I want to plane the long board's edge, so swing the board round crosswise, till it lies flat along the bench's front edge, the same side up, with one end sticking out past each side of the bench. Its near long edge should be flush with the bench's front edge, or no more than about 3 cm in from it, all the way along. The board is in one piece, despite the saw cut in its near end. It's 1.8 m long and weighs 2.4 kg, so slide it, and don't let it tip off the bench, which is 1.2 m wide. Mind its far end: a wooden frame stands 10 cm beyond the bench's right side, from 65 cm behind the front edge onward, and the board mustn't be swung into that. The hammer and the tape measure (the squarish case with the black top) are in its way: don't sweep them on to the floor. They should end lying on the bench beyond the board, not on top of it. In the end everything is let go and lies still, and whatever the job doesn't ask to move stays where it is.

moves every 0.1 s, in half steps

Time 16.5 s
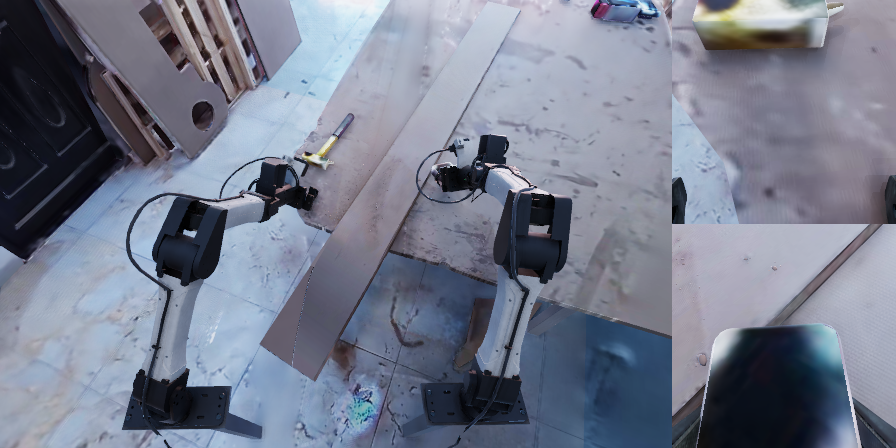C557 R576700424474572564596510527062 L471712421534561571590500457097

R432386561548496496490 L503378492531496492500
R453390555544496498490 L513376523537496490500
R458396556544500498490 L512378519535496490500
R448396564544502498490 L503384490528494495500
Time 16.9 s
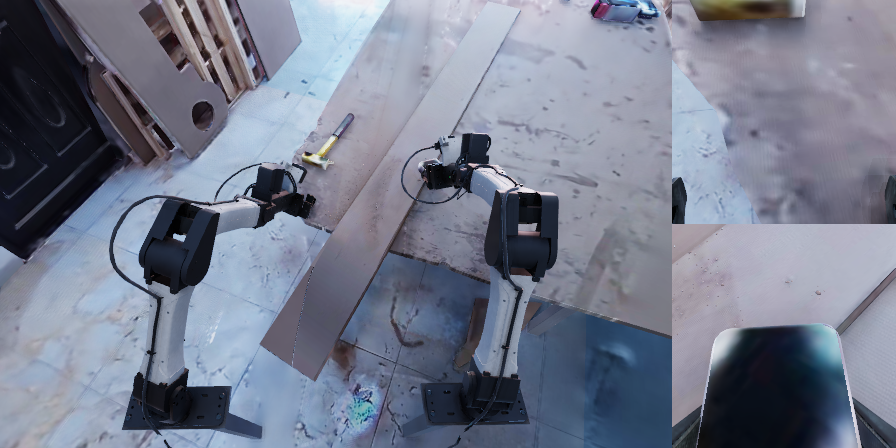C557 R568699426475570567596508527062 L469711412533565569590501456097

R429398569546502497490 L498380468525494497500
R429402565544498498490 L507374495530496495500
R423406567541496501490 L506378498530496495500
R427412572539498502490 L503390490526494496500
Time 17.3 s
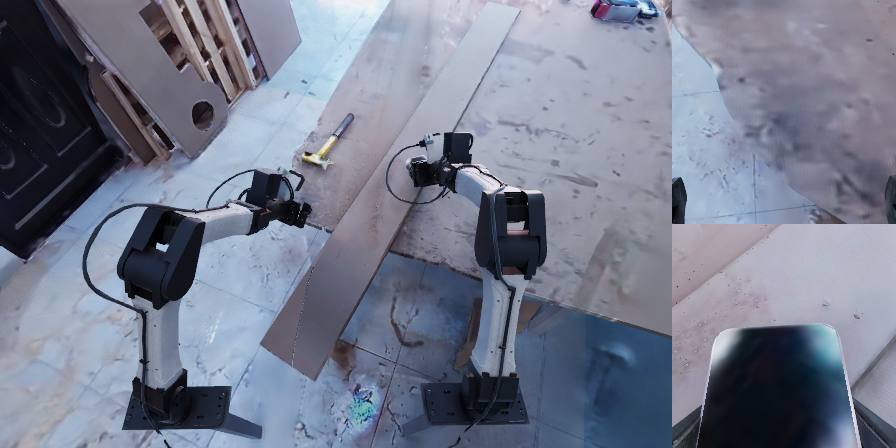C557 R558699429476569568596506528062 L467706401530570565589503455097

R423412578539498502490 L496400469519494499500
R439408569539498502490 L505400491525494497500
R428406567538496502490 L507398495526494496500
R423408567538498502490 L503404490523492497500
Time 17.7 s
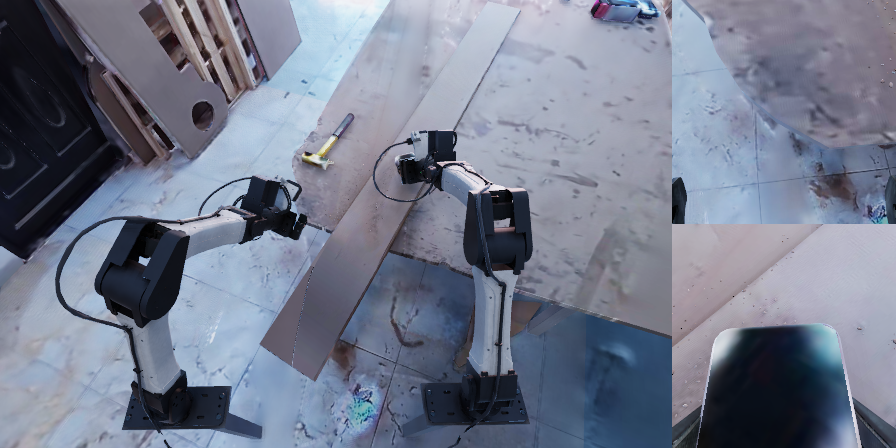C557 R550700433477568569596505527062 L464704389526575560589505454097

R415408573538498502490 L499408470519492499500
R427414559536498503490 L506408493522492496500
R425416556532498505490 L508410493522492496500
R424418558532498505490 L510418487520492496500
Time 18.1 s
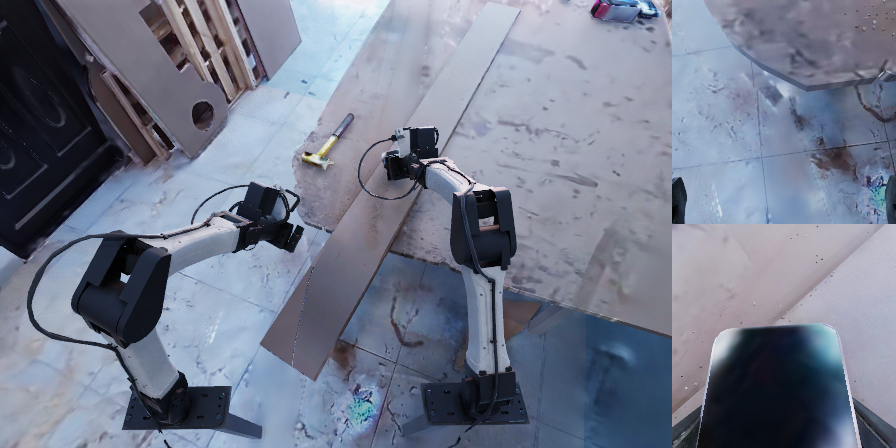C557 R541700437477567570596503528062 L462701378522580555588509453097

R416414566532500505490 L509424468516490498500
R428414557532498505490 L513424490521490494500
R422418553532498505490 L519426493521488494500
R420420553530498505490 L519432488517488495500
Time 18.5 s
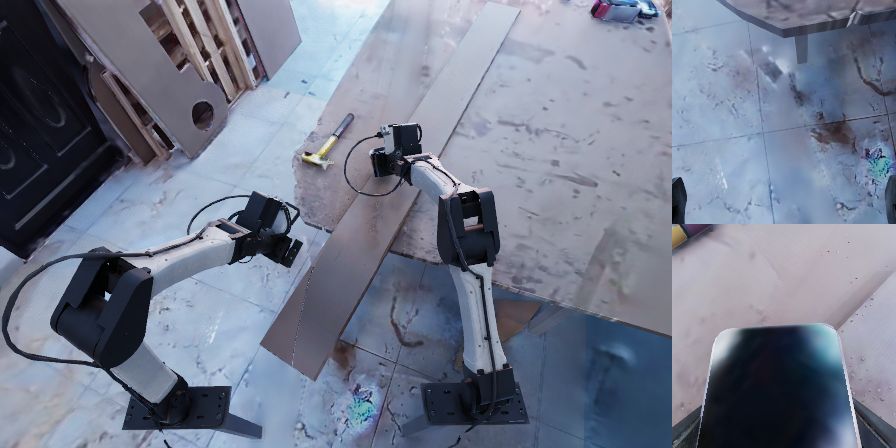C557 R532701441478567571596502528062 L461700366517585550587511451097

R415422562531498507490 L522434470514488497500
R428420552531498507490 L524434490519488493500
R432436546529498508490 L526438490519486493500
R437450547528498506490 L530446484517486493500
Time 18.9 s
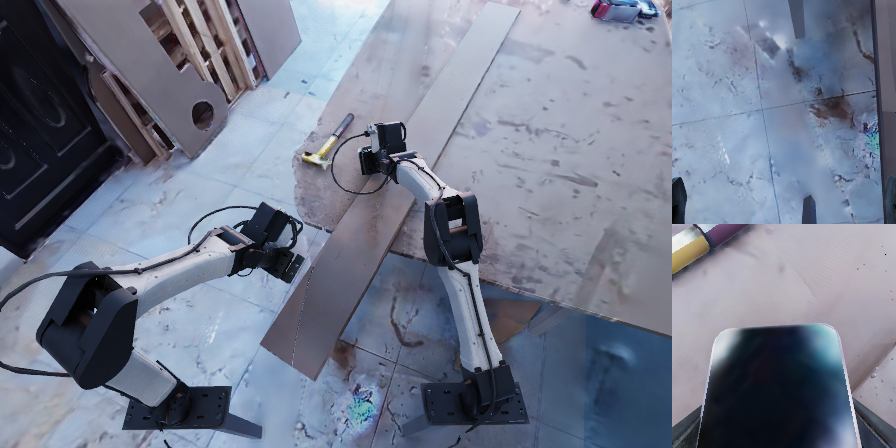C557 R523703444478567571596502528062 L462698354512589544586514450097

R436462556531498507490 L538450470513486495500
R444454548531498507490 L537448490518486491500
R452460541529498508490 L538450492516484491500
R461458541532498509490 L542454486516484491500
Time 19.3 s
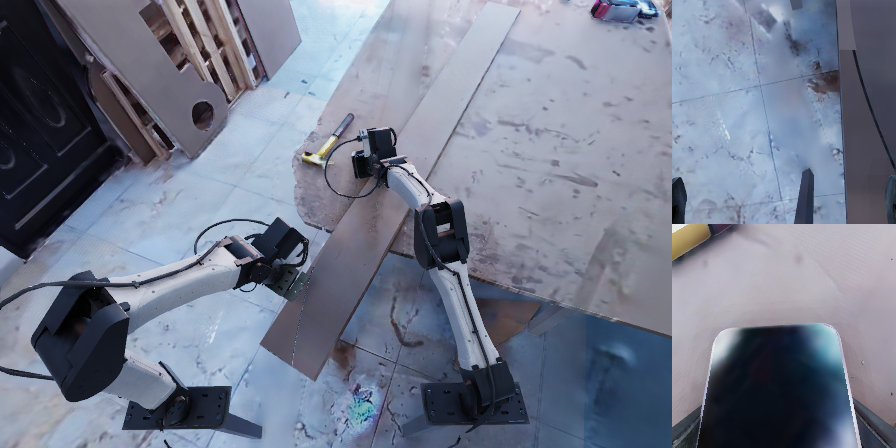C557 R519710447478567571596501528062 L464699343505592538584517449097

R464474544531498507490 L547454473514484492500
R466476539529498508490 L550450491518486486500
R468486532524496506490 L549448493516484485500
R471498524519496505490 L554450489516482485500
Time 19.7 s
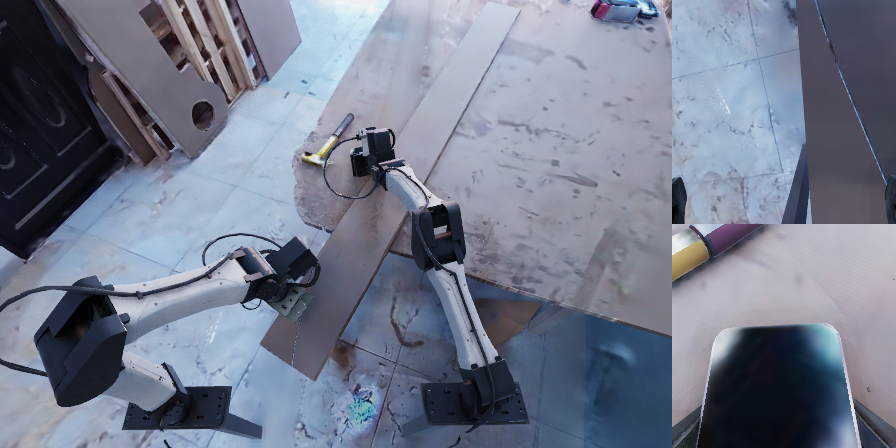C557 R518710451477562575596502527062 L465700331498595532583519448098

R470510523517496504490 L564450477515484488500
R472510517516496502490 L565452491517486484500
R475512512512496502490 L563460490516484485500
R479514506509496501490 L562468484512482487500
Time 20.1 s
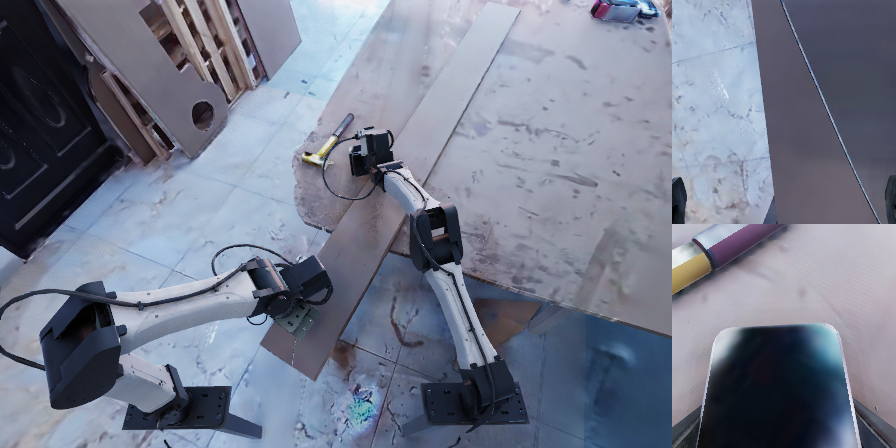C557 R517711453477559578596501527062 L468697321493596528582521447098

R479516506507496502490 L569474468508484488500
R480518504507496502490 L566476482509486486500
R480516504507496502490 L565478480509484486500
R480516504505496502490 L567480478507484484500
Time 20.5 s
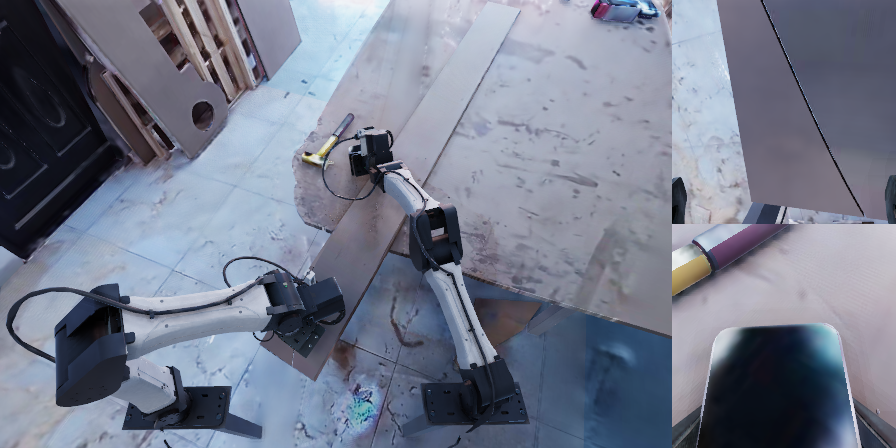C557 R517711453477558578596501527062 L470697312487596524581525447098

R480518504505496502490 L571482474506484483500
R480516504505496502490 L571486474506486483500
R484516502 L567486489507486480500
R487516499 L567486495508486477500
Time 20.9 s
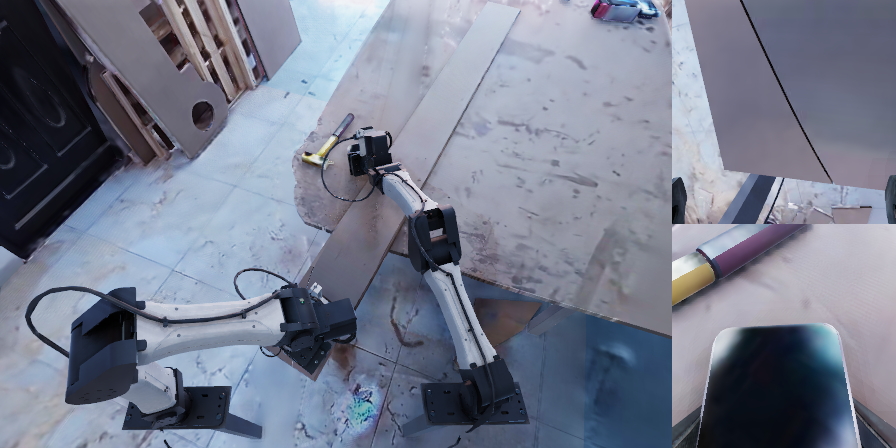C557 R516711454477556580596500528062 L472697305482596521581527447098

R490516496 L566486499511488474500
R491516495 L567486501511490474500
R491516493 L567488501513490473500
R493516492 L568488503511490474500
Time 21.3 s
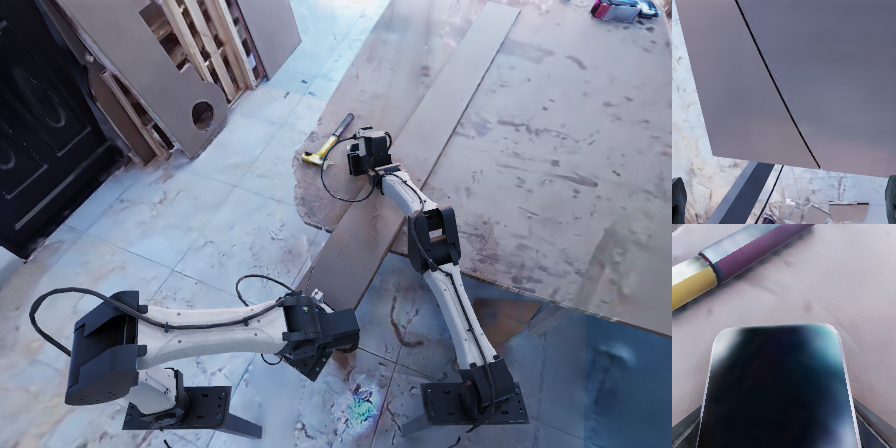C557 R516710455477554581596500528062 L472697301481596521581527448098

R493516492 L568488503511490474500
R493516492 L569488505511490474500
R494516491 L569488507512490471500
R494516491 L567488512512492471500
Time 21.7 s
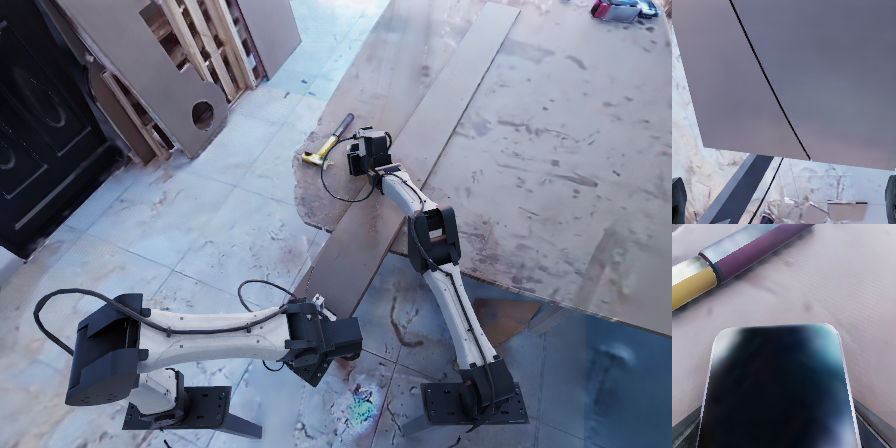C557 R516710455477554581596500528062 L473697298481596521581528449098

R495516493 L567488517510492472500
R495516493 L566488519510492472500
R495516493 L566488519510492472500
R495514493 L564488520510492472500
R495514493 L564488520510492472500
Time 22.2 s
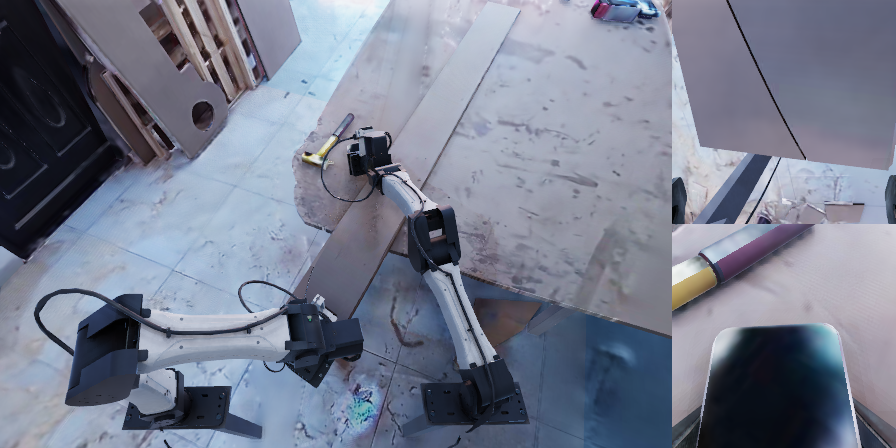C557 R516710455477554581596500528062 L474697298482596521582526450098

R495514493 L561490519511494474500
R495514493 L549494515509496479500
R495514493 L535498512507498486500
R495514493 L521500509507500491500
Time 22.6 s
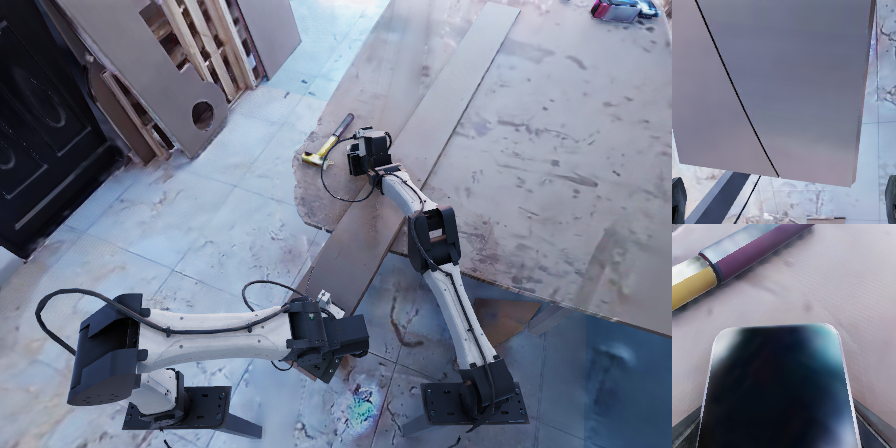C557 R516710455477554581596500528062 L480696300490597524586521453098

R495514493 L514498507504500494500
R495514493 L506498504
R495514493
R495514493
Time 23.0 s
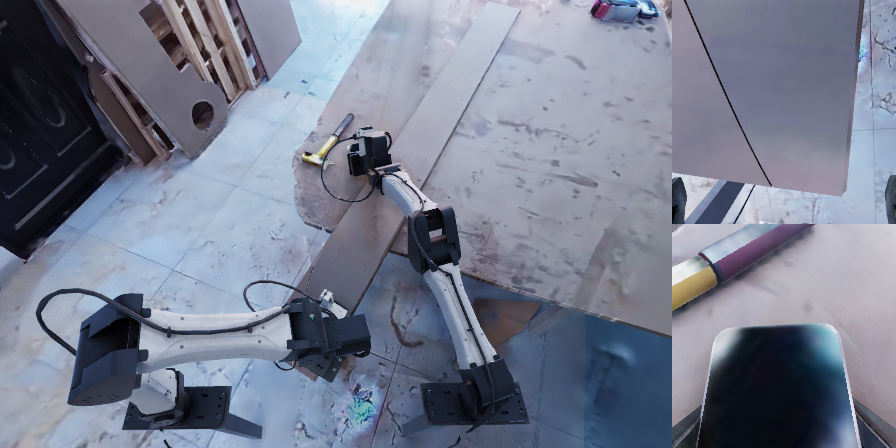C557 R516710455477554581596500528062 L482696301492596525586520453098

R495514493
R495514493
R495514493496498500537 L500508500499500503500
R495514493496498500537 L501518497496500506500
R498492490496500500532 L501528497495500509500
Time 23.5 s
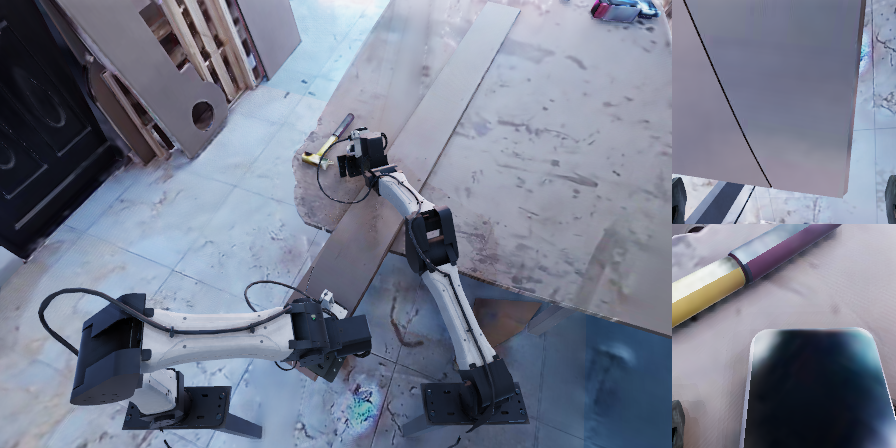C557 R511710453473554580595501531097 L482697301490596525586521453098

R524468495495506498500 L503532497495498509500
R527438493495506498500 L503530497494498507500
R532406494496506500500 L503524497493498505500
R533380491497508499500 L503522497493498505500
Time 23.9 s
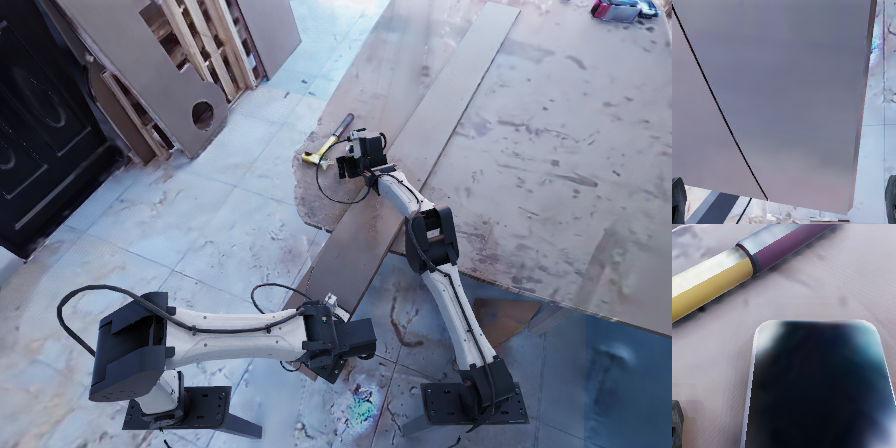C557 R511711451473558577595501532098 L482701301486596524585524453098

R539360485503518497500 L504526494494498502500
R539362495510518498500 L502520495494498500500
R541342495519526494500 L502524493494498500500
R535342512526524496500 L497520493494498500500
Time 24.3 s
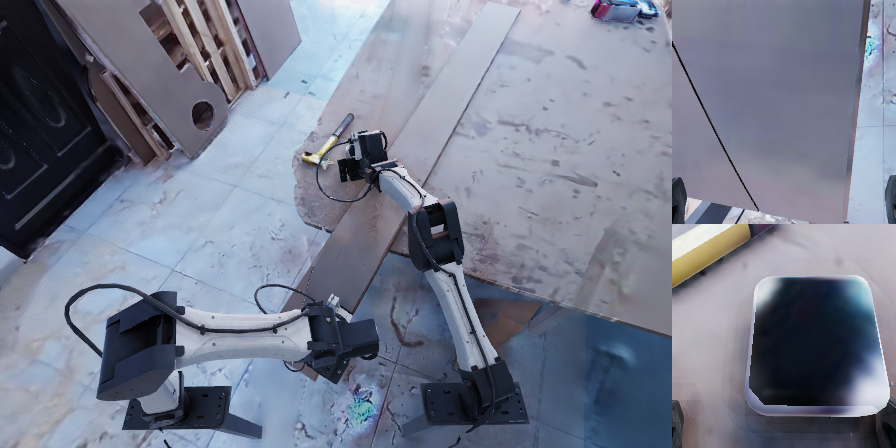C557 R513710445477566571596502529098 L483703301486596524585524453098

R534344521529520497500 L493520492494498502500
R531344535532516500500 L490516491493498503500
R530344538535514501500 L488516492493498505500
R530344538535514501500 L487516490493498505500
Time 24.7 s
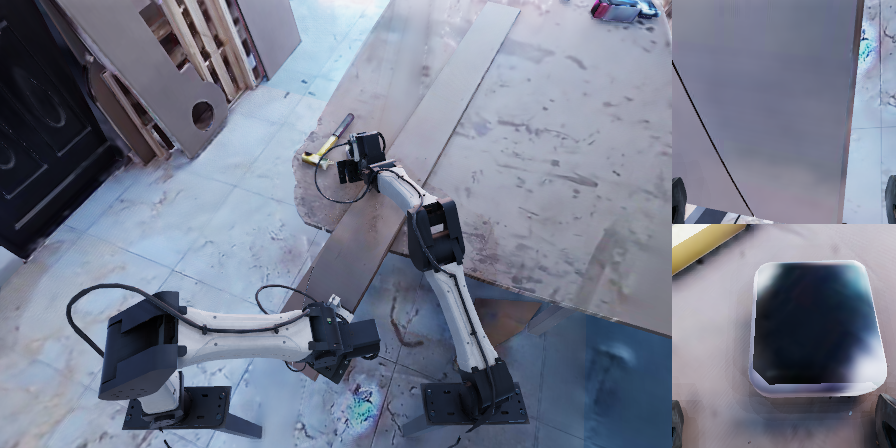C557 R513710444481567571597500526098 L484704301487596524585523453098

R530344538533514502500 L486514491493498505500
R525346535534510504500 L488512492495498504500
R513356532530506505500 L491508495
R520376513530518499500 L495514498
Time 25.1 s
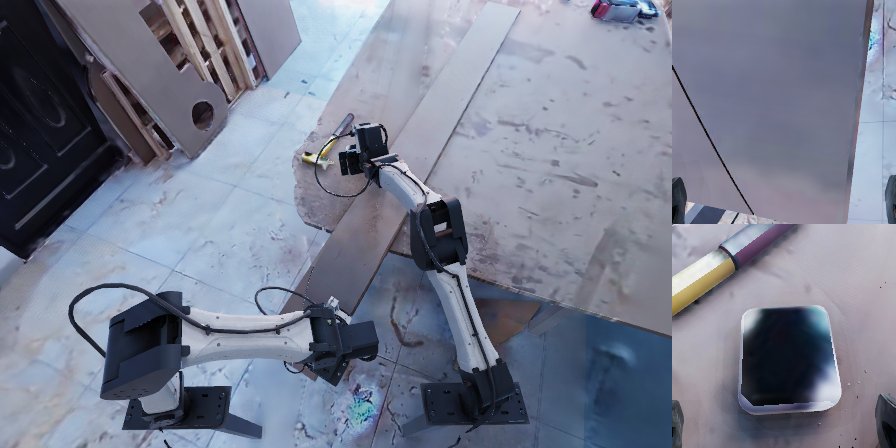C557 R515702445484564576597497522098 L483705300485597522585524453098

R530410495526532494500 L497522499
R539456474519542488500 L498528501
R540494465514548486500 L503530503
R531514460511550485500 L506518504
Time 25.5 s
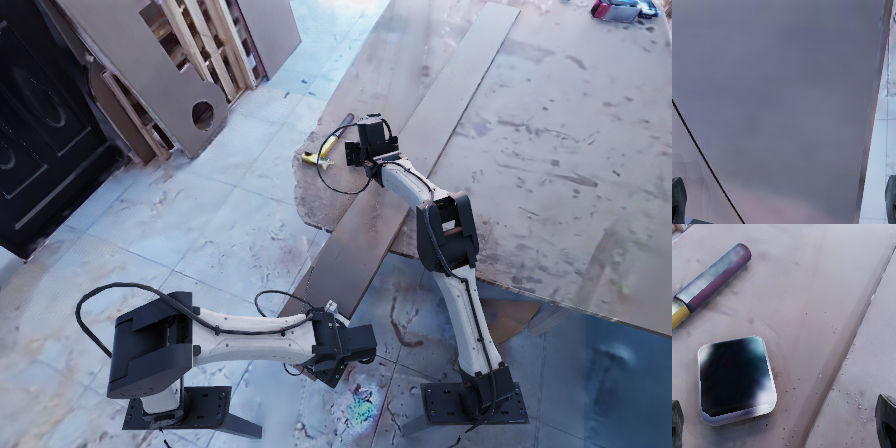C557 R523690443505555584599489501098 L481710299484596521585525453098

R531516458510552483500 L506508504
R537506457511554485500 L506500504
R546494458513556484500 L503498503
R550496457515556483500
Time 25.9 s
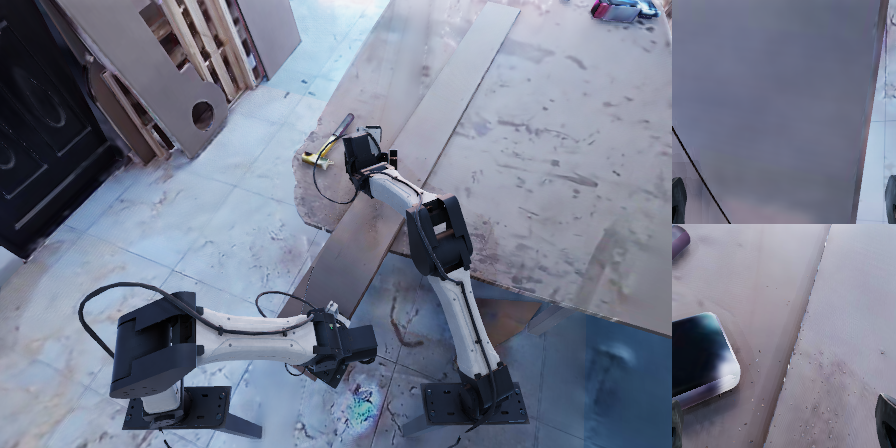C557 R528692437531549581595481476098 L482711300485597521585524453098

R551506454512556482500
R539538459507544486500
R529562465502532488500
R519582471496520491500
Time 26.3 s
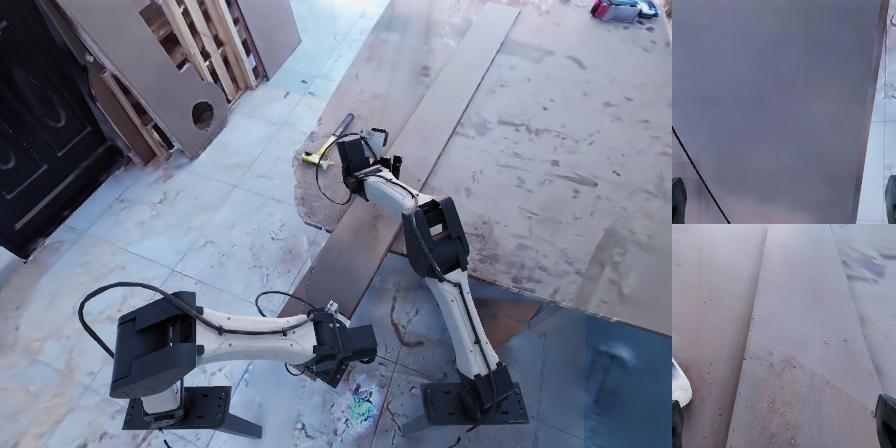C557 R534690433549541577587480455098 L482711300485597521585524453098

R512590476494512491500
R504596483493506492500
R499596486491504493500
R496590489491502495500
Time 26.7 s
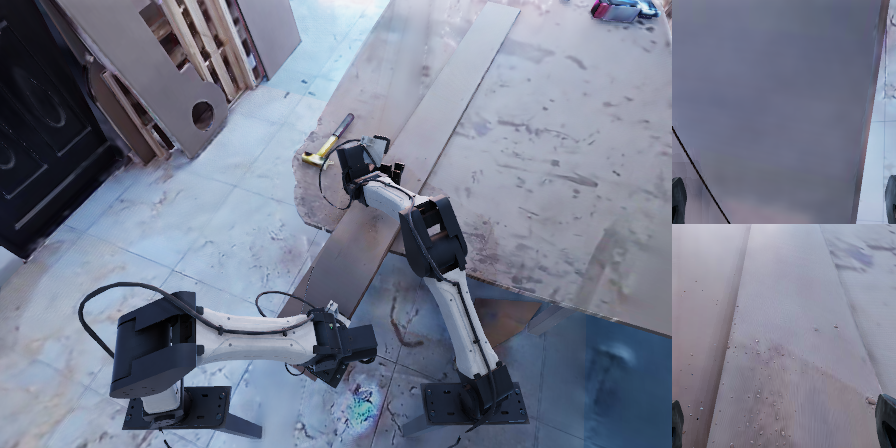C557 R535695431553540575585479451098 L482711300485597521585524453098

R494584490491500495500
R494580490491500495500
R493582488491500495500
R495584487489500494500
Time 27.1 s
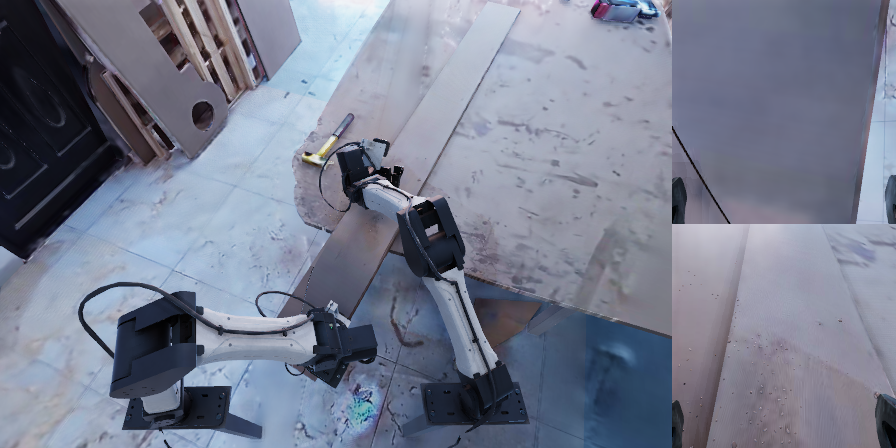C557 R535698432553539575585480451098 L482711300485597521585524453098

R495586487489498494500
R494580485489498494500
R494572485489498494500
R495566487489498494500
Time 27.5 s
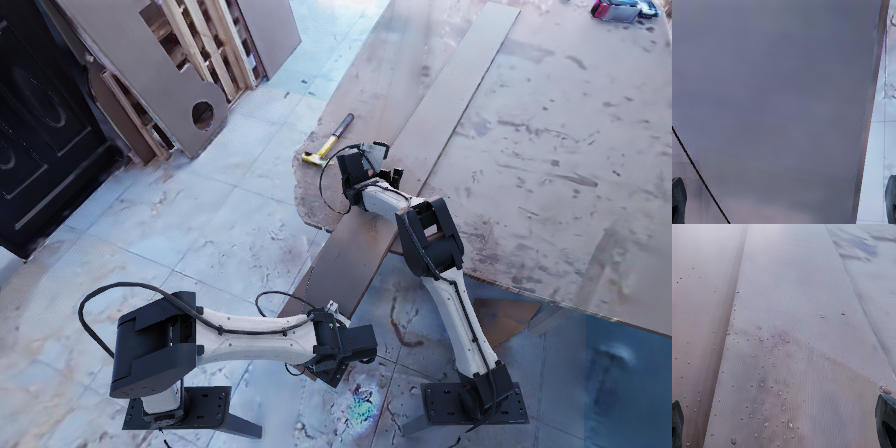C557 R536700432553539575585480451098 L482711300485597521585524453098

R493566488489498494500
R494566485489498494500
R494566485487498494500
R495560487489498494500
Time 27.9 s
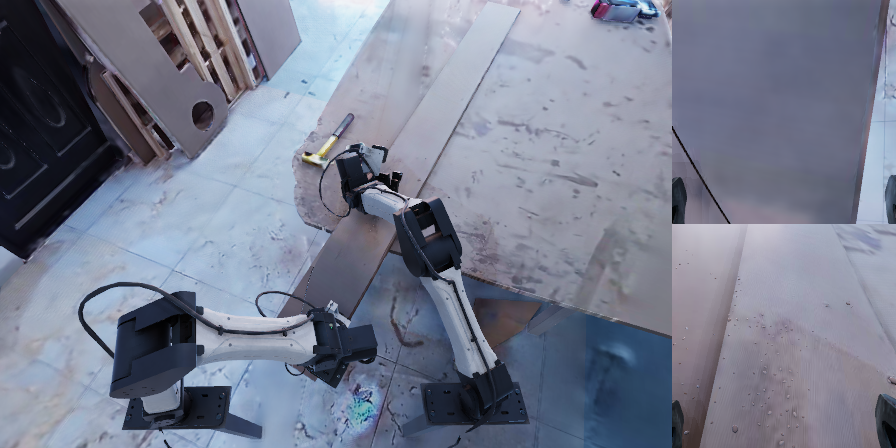C557 R535704431553540574585478452098 L482711300485597521585524453098

R496540491491500495500
R500514494
R501506497
R501506497
R501506497
R501506497
R501506497
R501506497
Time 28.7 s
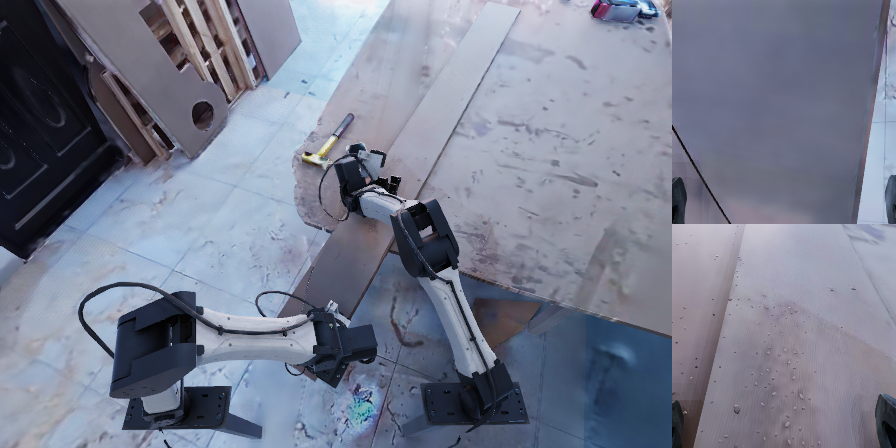C557 R535707430554541574584477451098 L482710300485596521585524453098

R501506497
R501506497
R501506497
R499506498
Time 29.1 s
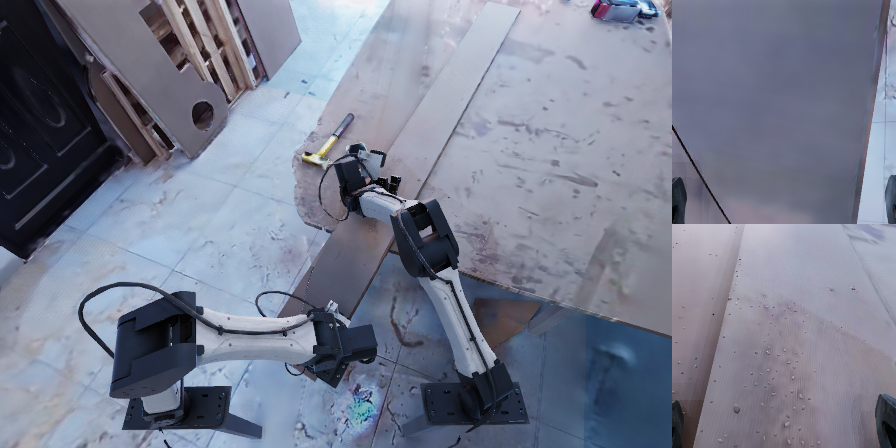C557 R535707430554541574584477451098 L482710300485596521585524453098

R525506486 L484496509501500504500
R547508473497498497500 L469494519502500510500
R564506462493500494500 L452496526505502517500
R569502457489500489500 L439500524506504526500
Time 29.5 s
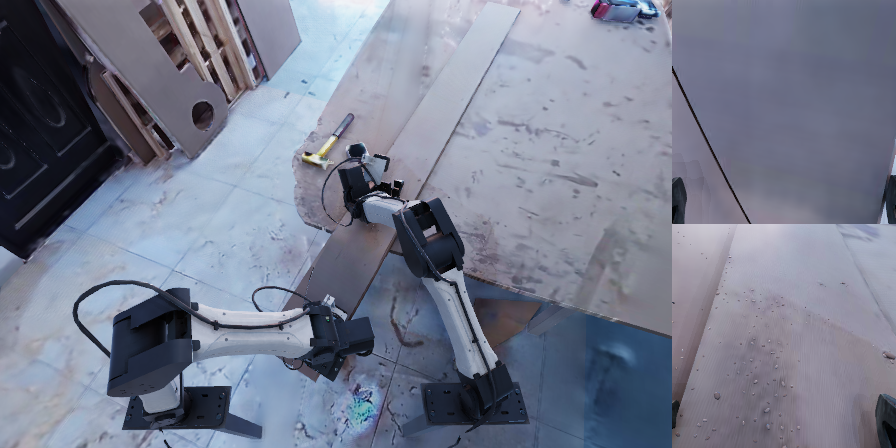C557 R536707427552539576585481452098 L480709303484596523586525455098

R574500460487506488500 L425504521502508532500
R587498448484514483500 L404506529498510539500
R587496442481524480500 L382504538498514539500
R589496437480532478500 L363502546501516540500
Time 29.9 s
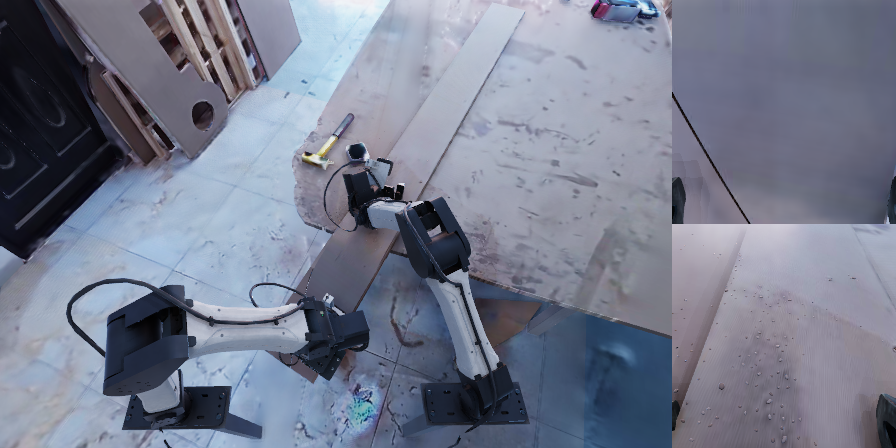C557 R536708425547540578588487454099 L478710303486597518583521449099

R591496432477538475500 L348500550508520542500
R595496424476542473500 L346498550511524543500
R597496419475542469500 L348496550514526540500
R595494415474542467500 L352494550513528538500
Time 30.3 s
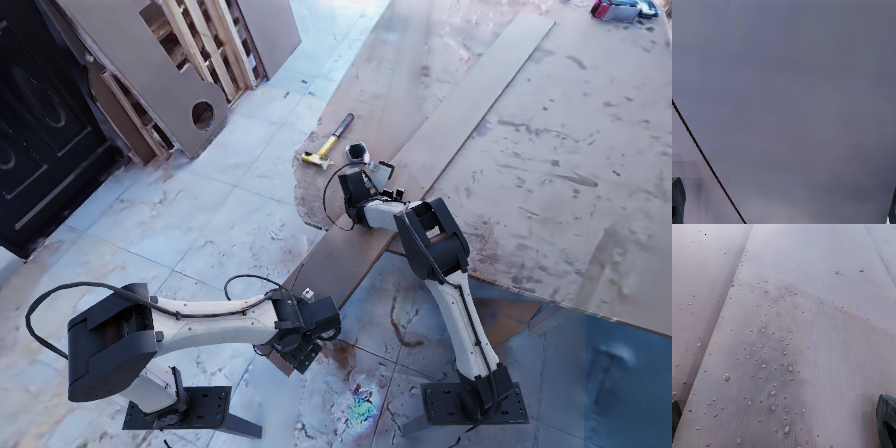C557 R537708421552542574584490446099 L466711307487598517579521442099

R592494412474540467500 L357494551515530537500
R589494409473538465500 L363492550516530535500
R583494407473534465500 L368492548515530533500
R578494404473532465500 L373492548515530533500
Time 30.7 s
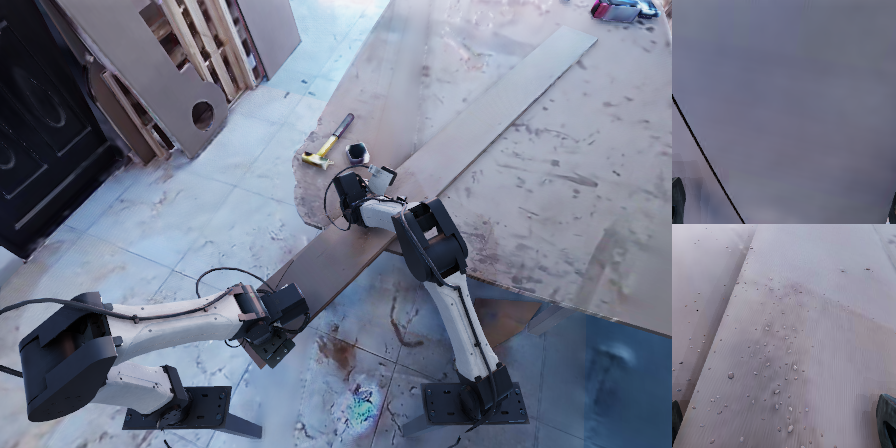C557 R538708415560543567577491437099 L452711311489598518572521434099

R573492402471530466500 L377490547514530531500
R570492399471530466500 L383490546516532528500
R567492398470528467500 L388490544515532526500
R565490397469526465500 L397490543515530526500
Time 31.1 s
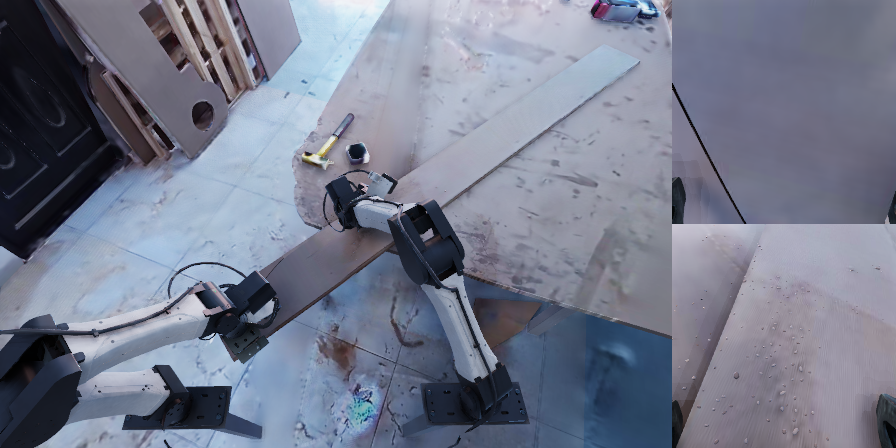C557 R538709407566545561571492430099 L439711315490597521564522427099

R562490402469522465500 L410490540512528525500
R563488408471522464500 L425492538513526523500
R559488421471518466500 L442492534513522523500
R557488432472514468500 L454492531513518521500
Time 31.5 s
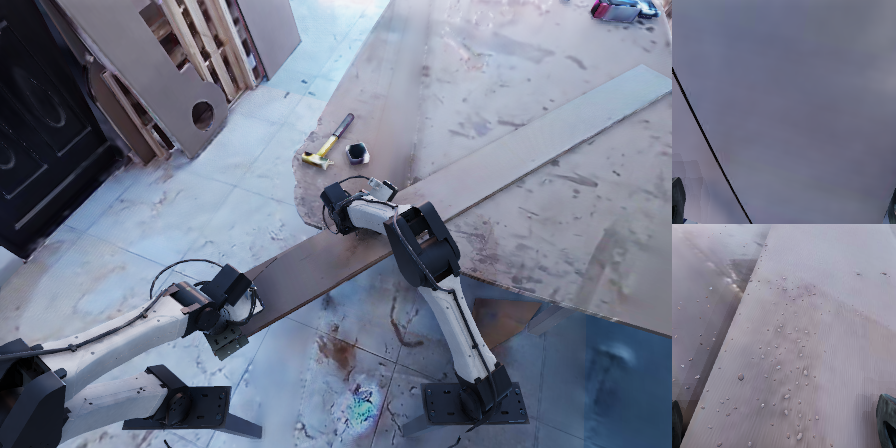C557 R539708400571545554565489424099 L430710317488597522557525422099

R556488446475510469500 L469494525511512517500
R551490454476506471500 L475496523510508515500
R535490480476504473500 L492496501509504512500
R521490505479504474500 L505496481506502510500
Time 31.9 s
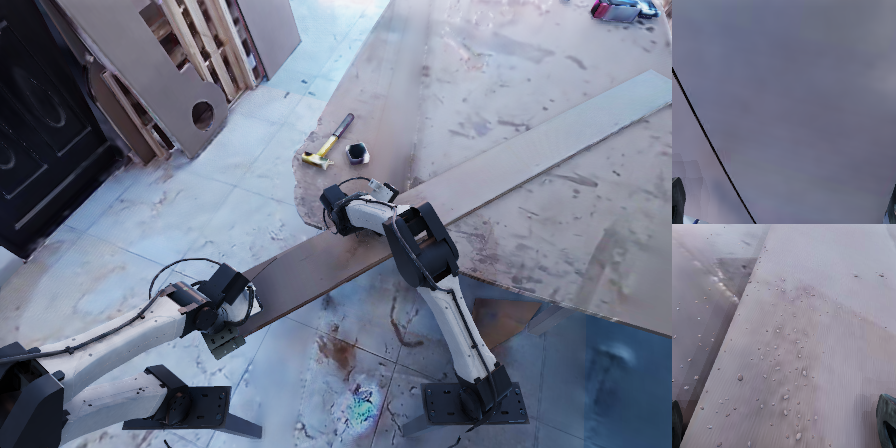C557 R540708399574544552562485423099 L430710317487596524553527420099

R508492525482504477500 L516498464503502507500
R494494543491502488500 L525504445496500501500
R495484532494502496500 L513498456494494500500
R505470517492502497500 L500490472492492501500
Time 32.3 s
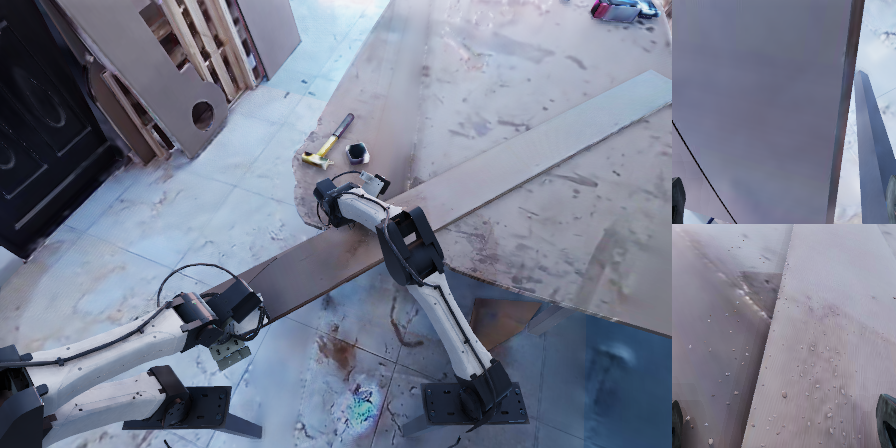C557 R537707404577540550561478424099 L433708312487595527550530419099

R513430501493494498500 L494460485494492502500
R516390498497484499500 L501432491496496501500
R515394500501486502500 L507440495
R506402515510492509500 L501470491
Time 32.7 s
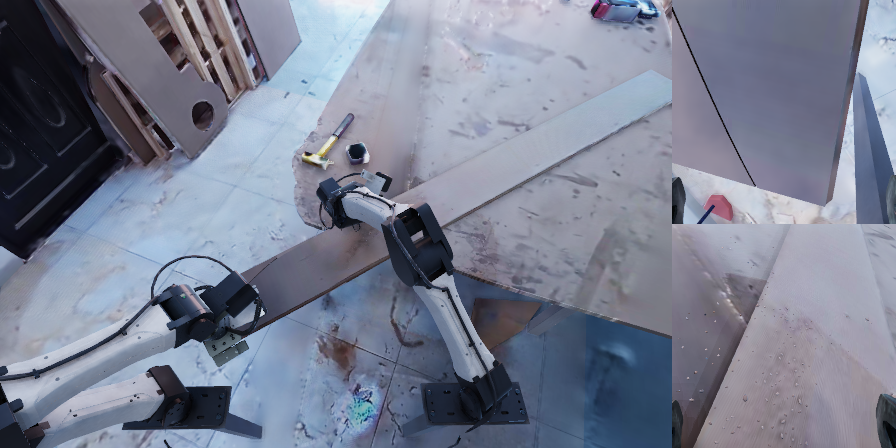C557 R539701401576541551564467430099 L434699313487595528553530421099

R498424527519498514500 L493498483491500506500
R502450521513500512500 L497504486493500503500
R505454517513500512500 L501504491
R505454517513502512500 L504504494
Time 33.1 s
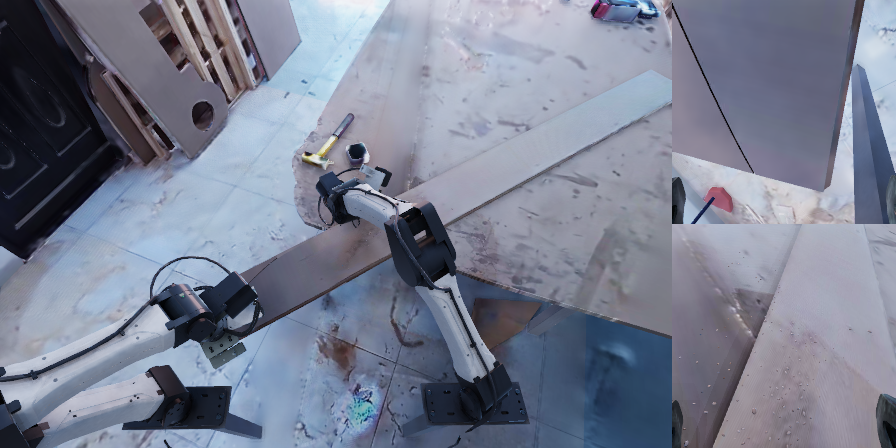C557 R538699403575541552565469431099 L432699311485595526553530420099

R505454513515502511500 L507504495
R501460508512502508500 L505504496
R498476505509500505500 L506504498
R498496501 L504504499
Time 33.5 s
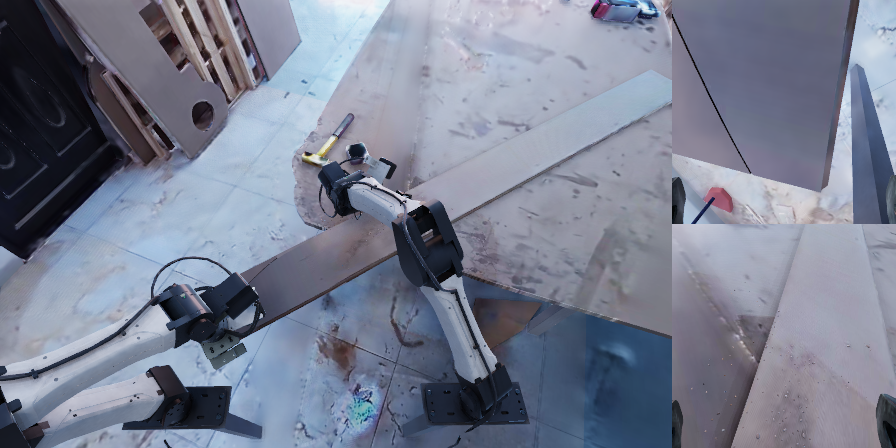C557 R539692405573541554566477429099 L433699311485596525552529420099

R499508498
R500510496
R500508496
R499506498
